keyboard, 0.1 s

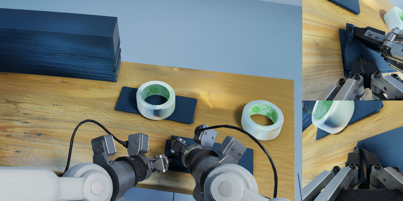R 58 781 534, -29 62 73, 79 59 -19, 9. L 55 785 485, 60 59 55, 77 -61 -19, 0. Camera 806, 0 76 65, 100 0 0

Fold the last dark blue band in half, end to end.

R> x9 L> f3
